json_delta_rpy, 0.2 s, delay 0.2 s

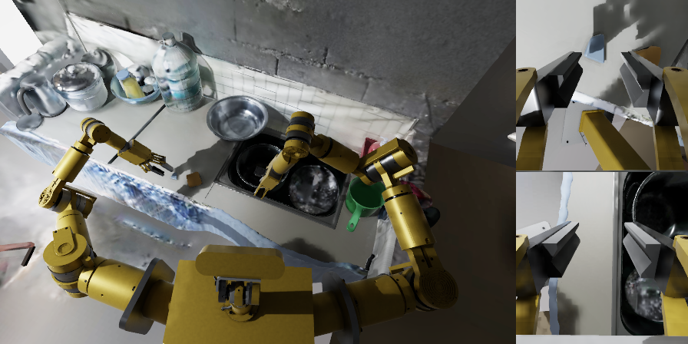R 378 -18 386, 22 24 -94, 93 -34 13, 44. L 533 407 215, 11 -45 -88, 21 -86 47, 38. Camera -154 -31 1330, 54 2 -84, 6 -100 1

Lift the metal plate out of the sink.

{"right": {"position": {"x": 12.1, "y": -6.4, "z": -5.6}, "rotation": {"roll": 0.0, "pitch": 1.0, "yaw": -0.5}}, "left": {"position": {"x": 0.0, "y": 0.0, "z": 1.0}, "rotation": {"roll": 0.0, "pitch": 0.0, "yaw": -0.1}, "grip": 0.44}}
